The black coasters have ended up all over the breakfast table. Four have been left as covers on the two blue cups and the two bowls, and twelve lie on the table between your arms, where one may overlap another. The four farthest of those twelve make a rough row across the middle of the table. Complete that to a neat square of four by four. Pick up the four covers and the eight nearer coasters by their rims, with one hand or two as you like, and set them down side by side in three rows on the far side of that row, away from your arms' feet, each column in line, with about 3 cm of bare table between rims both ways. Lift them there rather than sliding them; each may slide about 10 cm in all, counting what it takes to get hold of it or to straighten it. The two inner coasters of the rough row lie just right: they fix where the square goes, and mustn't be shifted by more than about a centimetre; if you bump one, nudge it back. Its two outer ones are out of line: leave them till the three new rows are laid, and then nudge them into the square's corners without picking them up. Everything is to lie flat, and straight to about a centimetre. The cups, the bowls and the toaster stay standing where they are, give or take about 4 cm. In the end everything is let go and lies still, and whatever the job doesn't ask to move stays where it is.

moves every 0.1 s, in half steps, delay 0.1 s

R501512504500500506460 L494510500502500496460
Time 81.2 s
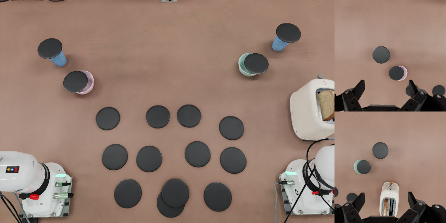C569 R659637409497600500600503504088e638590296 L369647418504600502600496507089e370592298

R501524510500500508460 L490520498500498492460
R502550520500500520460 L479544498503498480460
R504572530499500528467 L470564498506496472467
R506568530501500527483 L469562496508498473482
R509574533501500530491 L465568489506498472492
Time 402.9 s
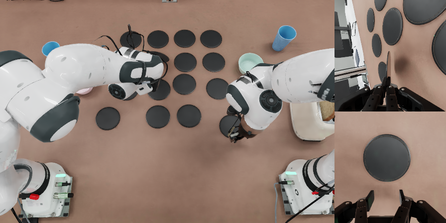C569 R573750317500600493597502526036e600599300 L479742413531558575472581449005e423616307

R459498550488542517460 L501528499e498510518
R450500558485548519468 L504522502e494508520
R443502562483550519479 L507514504
R440504562481552521495 L503510506
R438504559481552521500 L504506504
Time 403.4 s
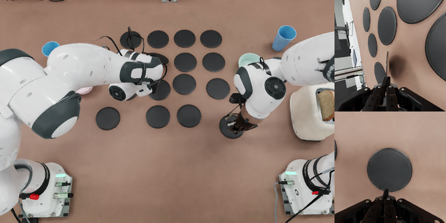C569 R568749326488599489599512499000e604601309 L479744413531559575473581448005e423617308

R433504558480552522500 L506506503
R432502556480552522500 L504504502504502499518
R431500558480552522500 L504504502504502499518e491500511
R432500559480552522500 L499508493504502499518e488496511
R432498559480552522500 L490512484501500499507
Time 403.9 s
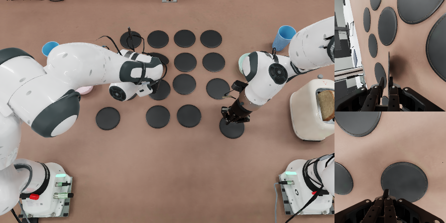C569 R558750336472595485591521466000e611605321 L480745413532558575473582449022e422617309

R433498561481552524500 L482516476
R432498562481552524500e563540572 L481516468
R433498566482552525500 L482514464
R432498570482556525500 L481512463
R430496572481558524500 L481510463
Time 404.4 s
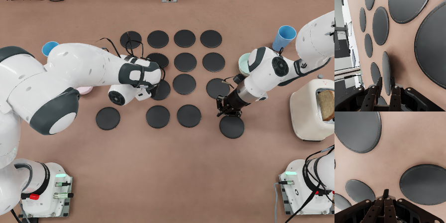C569 R548750346455588487571527435000e621611332 L477750409531558575472581449022e422617310

R432496570482558522500 L481508463
R432496570481556521500e581554559 L481496460e479474490
R433494569483554519500e582558557 L481484454e472466485
R433490572478556518500 L479454451
R434490576477556516500 L474426453
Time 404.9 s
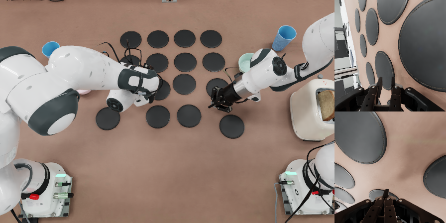C569 R540750355445583494546525415000e630617340 L475753404531558575472581449022e421616309

R436490575474556514500 L478426463
R433488575473556509500 L482440470
R432486573472558508500 L485462476
R433486572472556505500 L486480480
R435486571472556505500 L489490483
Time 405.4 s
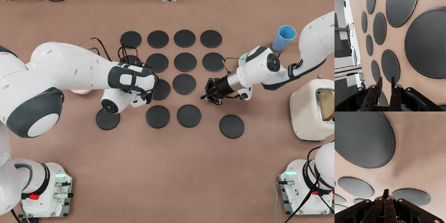C569 R532751366441581500516511402000e630623344 L473745401532557576473582449022e416610307

R435486571470556506500 L492490486
R437484571470556506500 L495488489
R440484571470556506500 L497486491
R440484571470556506500 L499486496
R439484572472554508500 L499492499e489494503
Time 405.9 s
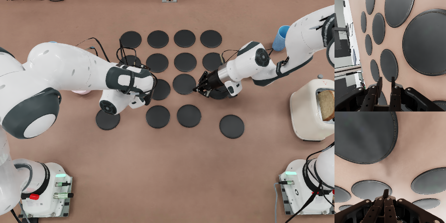C569 R523751377441581505484494402000e619624343 L472744399532558575473582449022e415609306

R436484572472554508500e431522494 L499496501e491498505
R436484572472554508500 L498502504
R437488571470556509500 L500504503
R439492569469554508500 L501506504
R440496568469552508500 L501504504
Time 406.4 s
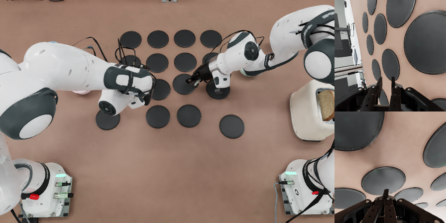C569 R515749388443581511453478415000e606626340 L472743399532557576473582449022e414608306

R440498568470550506500e429556498 L501504504
R451498553479536507500 L503502503
R455502548480534505500 L504502502
R464504546481532507500 L504502502
R471506545482530504500 L504502502
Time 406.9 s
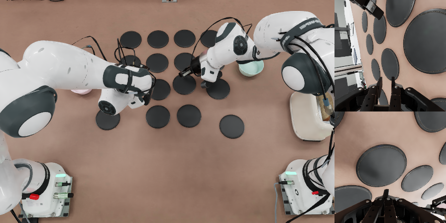C569 R508749396444582514434466433000e596632339 L472744399532557576473582449022e414608306

R474502533487522504500 L503502503
R474504528489518503500e487538512
R477508522490516504500e494536514
R480506525490518504500 Le494500508
R480508528491518505500 Le494500508
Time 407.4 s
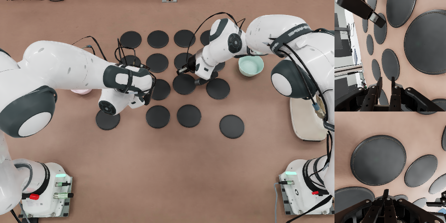C569 R505751400445582514427462443000e592637339 L472743399532557576473582449022e413608307

R484512524490516504500
R485514519491514503500
R487510515494510503500e504528516
R487504512494508503500e507522516
R486496514496506504500
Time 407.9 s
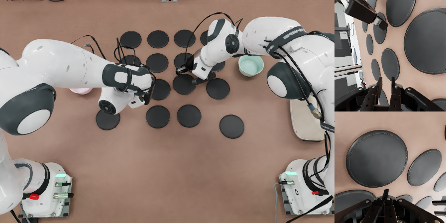C569 R505755400447583514424460448000e591641340 L472744399532557576473582449022e413608307

R485490519497506506500
R490490521500506506500
R491492517498506504500
R493494515498506504500
R494496511
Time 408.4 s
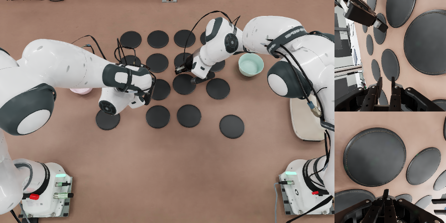C569 R504753402445582515424459450000e591642341 L472744399532557576473582449022e413608307

R494500506
R497502500
hold
hold
hold
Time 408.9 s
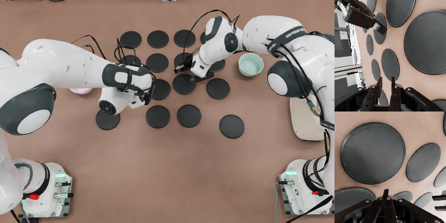C569 R503753403445582515424458450000e592643342 L472744399532557576473582449022e413608307

hold
R501506501
R501512504501502501500
R501516504
R501516501
R504516499
R503512497
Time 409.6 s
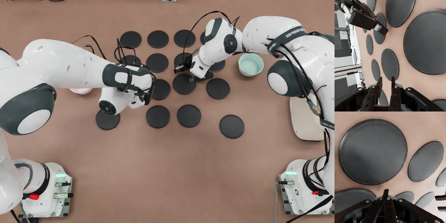C569 R503756404445582516423458452000e592644342 L472744399532557576473582449022e413608307

R501512499
R500514497
R500514497
R500512497e514510512
R501508499e514508512
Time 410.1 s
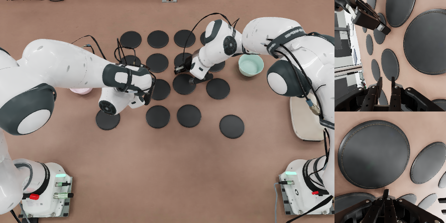C569 R503757403445582516423458452000e593645343 L472744399532557576473582449022e413608307

R501508499
R501506499
R501506499
R502506496
R504504493
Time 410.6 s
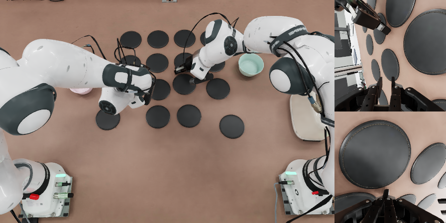C569 R503757403444582516424458451000e594645344 L472744399532557576473582449022e413608307

R507504487
R510504485
R513504479
R518504475
R521504469
R525504465502496496500
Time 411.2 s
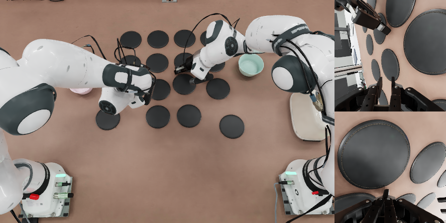C569 R503757404443581516424456452000e596644345 L472744399532557576473582449022e413608307

R526506461502496496500
R529506455502496493500
R532506453502496493500
R537506451500494492500
R538506450499494493500
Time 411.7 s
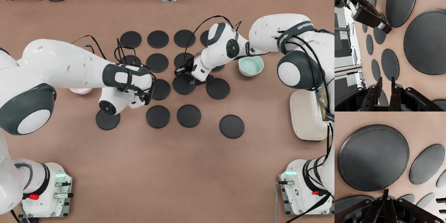C569 R503757402442580517424456452000e599643346 L472744399532557576473582449022e413608307

R536504457499496493500
R533500463499496493500
R529500467502496493500
R528500471502496493500
R526500472502496493500
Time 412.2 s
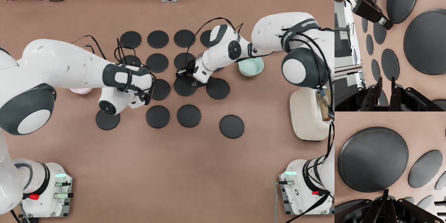C569 R505757399443580516424455452000e601641346 L472744399532557576473582449022e413608307

R525500474502496493500
R525500474502496493500
R523500475502496493500
R523500475500498494500
R520502481
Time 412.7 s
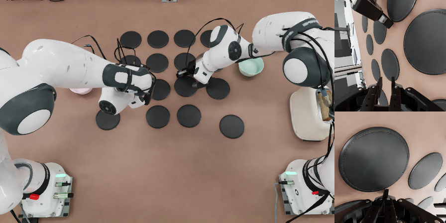C569 R506757398443581516424457450000e601639345 L472744399532557576473582449022e413608307

R516502485
R509502492
hold
R496502501
R494500503
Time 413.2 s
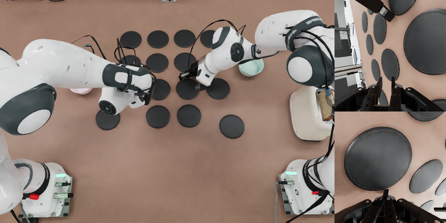C569 R509757396445582516424458450000e602636345 L472744399532557576473582449022e413608307

R493500504
R493500504
R493500504
R494502503
R494502503
R497502503
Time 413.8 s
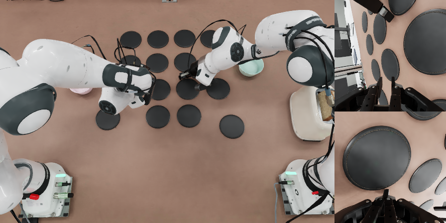C569 R508757396445582516424458451000e602636345 L472744399532557576473582449022e413608307

R497504503
R496498507 L494500497497498503534
R491492511 L489500494494496506534
R488480514 L475504488486490511533
R484468512 L461504482478486515521
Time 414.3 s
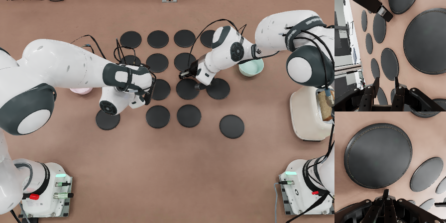C569 R508756398445582517423459451000e602636344 L471745399528559575473580447047e413608307

R487468507497502503540 L447502476471480519509
R493470501494508503540 L438496473466478522500
R504472493491520505540 L434492469463478522500
R517472489488530508540 L437486466464478520500
R520478486490526507540 L451484472474486514500
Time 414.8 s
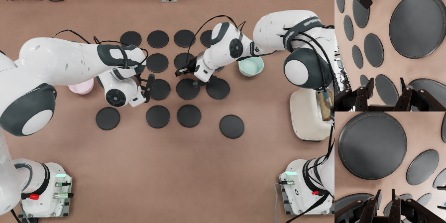C569 R506753400444581519422456455038e602635344 L460748396506577564474563427056e413607306

R534480478487534510534 L449488463476486512500
R532484478490526507521 L457490461481490509500
R539484474487534510509 L447490456474486514500
R545484469486540511500 L435488455471480516500
R549484467484548512500 L422486453466476522500
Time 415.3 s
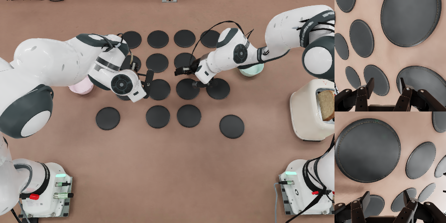C569 R510752399443579525418450473072e614632346 L453750393492586551478549416056e411606305

R553484463484552515500 L415486448461474523500
R553486463483552517500 L416484450460474522500
R546488464483554519500 L419484453461474520500
R540490467484552521500 L422484456463476522500
R535490470485554522500 L429488463466476522500
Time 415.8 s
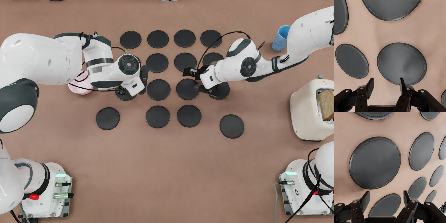C569 R521752394449578536418443506072e633630348 L438751384471593524489522403056e406603306

R533488471487554524500 L436494470466476522500
R533484474487554524500 L450502479471478519500
R532482475488552525500 L461514488474482516500
R533480477488552525500 L477524497481488512500
R532480478489554527500 L489528503488492508500
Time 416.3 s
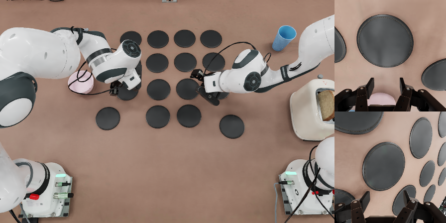C569 R530753390456577545431438538072e644629348 L427752378458591501502502400056e405604309

R530478480488554525500 L497520506494496506500
R529478478489554527500 L500508506
R530480477487552524500 L500498506
R532482475484554521500 L498492507
R533484477478554515500 L497490506
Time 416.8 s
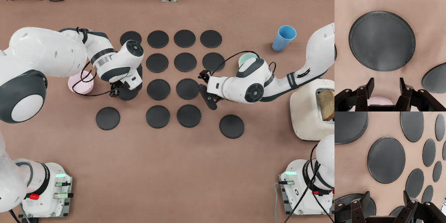C569 R538752387465578552454437562072e650628346 L427755378456590499503500400056e407607312

R533484477476554512500 L497492506
R532484478474554511500 L498492504
R533482480474554508500 L497494503
R536480480474554508500 L499496501
R536478480476554506500
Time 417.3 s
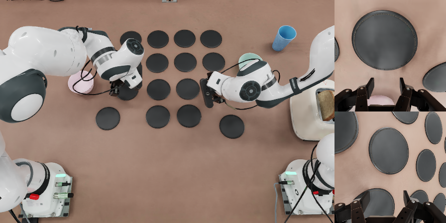C569 R545754382480587546478450584072e653627345 L427754379456590498504500400056e407607312

R536476482479554507500
R537474484479554507500
R537472487480554505500
R537472487479554504500
R538472488480556502500
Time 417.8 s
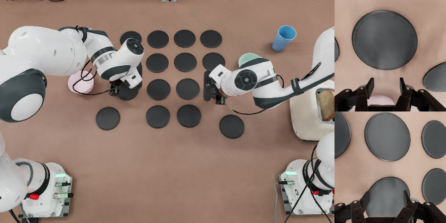C569 R553755377493594532506468595072e655626344 L427754379456590498504500400056e407607313

R537472490480556502500
R536472491482556504500e524486482
R536472494483554502500
R534472495483556502500
R533474494480556502500
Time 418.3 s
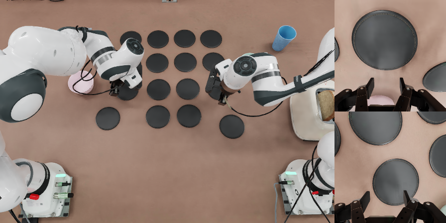C569 R562755372502599516536485592072e659626342 L427754379456590498504500400056e407607313

R528478495480554502500
R521480499482550504500
R510482504487540504500
R501488507491534505500
R494492508493530504500
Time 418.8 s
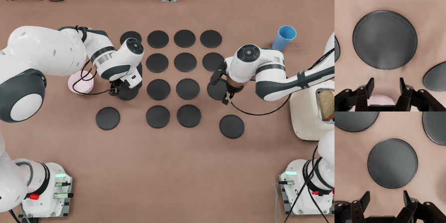C569 R569755369506600501557496582072e662626340 L427754379456590498504500400056e407607312

R493496507493530504500
R490498510494526506500
R487502512494522506500
R486506514497520506500
R484502515497516506500
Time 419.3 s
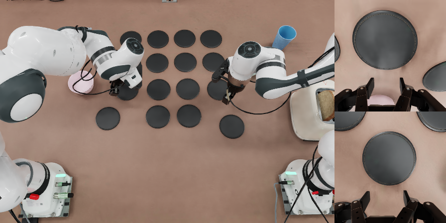C569 R570756367506600496566499575072e663627341 L427754379456590498504500400056e407607312

R481498515500514506500
R478492515501512504500
R480490516503510503500
R481488515503510503500
R481488515503508503500
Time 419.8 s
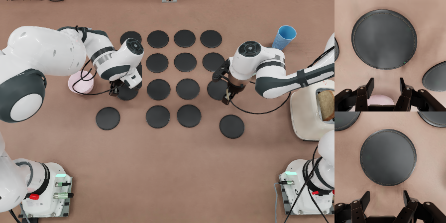C569 R570757368505600494568501574072e664629342 L427754379456590498504500400056e407607312

R483490514503506503500
R484492510
R491494505
R496498501
hold
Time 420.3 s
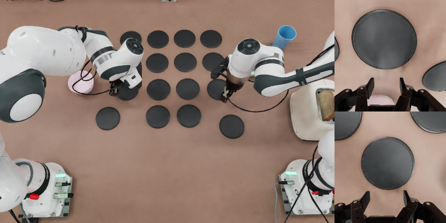C569 R568756369504600495570501571072e664630342 L427754379456590498504500400056e407607312

hold
hold
R503500503
hold
hold
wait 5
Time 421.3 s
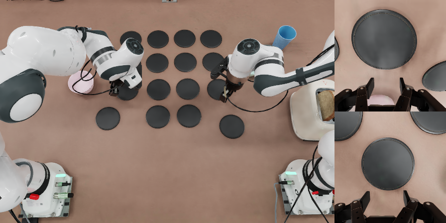C569 R568756369504600495570501572072e664630342 L427754379456590498504500400056e407607312

hold
R504508499 L498510504
R504514499 L498518507500502500500
R503520497 L498524507
R503526494 L500530508
R500526494 L500532508
R496524493 L501532510
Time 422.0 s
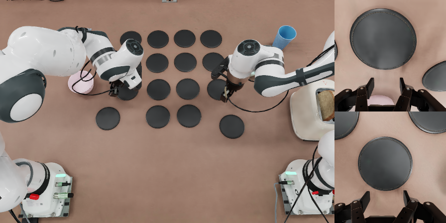C569 R569758370505600496569499572072e664631343 L427755378456590498503500400056e407607313

R492520494 L501530510
R490518496 L501528510
R490518496 L503526511
R490518498 L503526511
R490518498 L501526513
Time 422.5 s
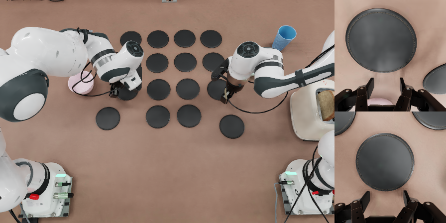C569 R570760369505600496569499572072e664632343 L426757378456590498503499400056e407608313

R489518500 L501526513
R489514500 L501524513
R487512501 L503522511
R489510503 L504520513
R489508503 L504518513
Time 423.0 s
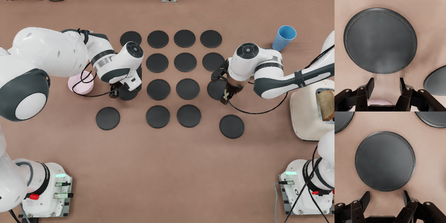C569 R570760369505600496569499572072e664632344 L426758378456590498502499400056e408609314

R487508507 L507514513
R487506510 L511510512
R487506512 L517506509
R488506514 L520504506
R490506515 L524504502
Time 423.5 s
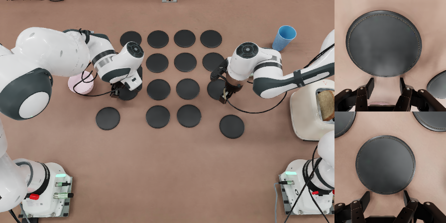C569 R568761370504600496569500572072e663632344 L427759380456590499502500400056e409610315

R490506515 L525504501
R491506511 L521504499
R494506508 L516502496
R496506507 L510500496
R496504504 L509500495
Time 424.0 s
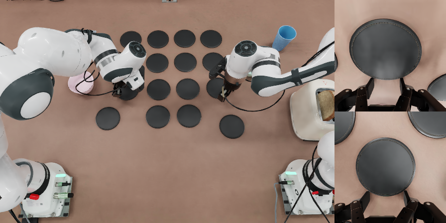C569 R567761373504600497570500571072e662633345 L429759380457590499501500400056e409610315

R497502503 L509500495
L509500495
L509500495
L507500496
L506500494
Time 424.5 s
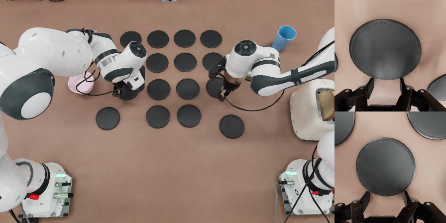C569 R566761373503600497570500571072e662633345 L430759380456590499502500400056e409611315

L504500496
L502500496
R502502496
R502502496
R502502496
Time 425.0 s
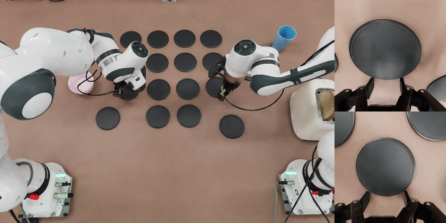C569 R566761373503600497570500571072e662633345 L430759380456590499503500400056e410611315

R503502494
R503502494
R503502494
R503502494
R506498492 L496498498
R510494488 L490496501
R512482483 L484484501
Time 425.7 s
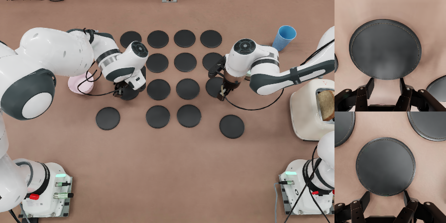C569 R566761373504600496570501572072e662634345 L430759380456590499503500400056e410611315

R513470479 L480472500
R513462479 L477464497
R515454483501502499500 L476458492
R521446469499502496484 L465450472
R527442455497502491484 L456448451
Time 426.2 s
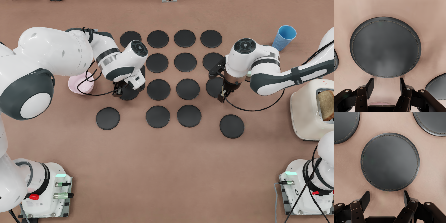C569 R566758370504600492570503571072e663633345 L430757379455590498504500400056e408609314

R533448436496502487484 L445452428
R540456423495502483500 L437458414
R544464422495504483500 L440464411
R547472419496504482500e488430459 L441470409503502497500
R550474419499506482500e485428459 L443474414506504497500
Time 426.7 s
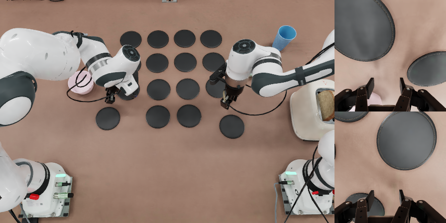C569 R569753353510597480570508571056e664631343 L420753364455589494506496400056e402602307

R551478421500508480500 L443476417506504497500
R554478418501508477500 L445480419507506496500
R554480418502508476500 L448484420507506496500
R553482419501508477500 L451486425507506496500
R550486422502508479500 L459490437507506496500
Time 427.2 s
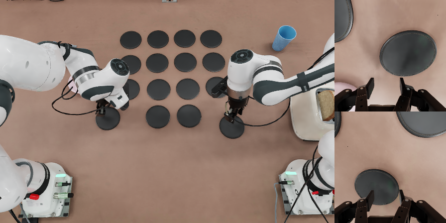C569 R573752337518594472572508569056e664628341 L412753350454589493507496400056e397597302

R546488432503508480500e478442468 L469494453507506496500
R542490443505508482500e477444470 L475496465509506495500
R539492457506506483500 L481496477509506495500
R534492478510504485500 L488492487507506496500
R530496485512504486500 L492492494507506496500
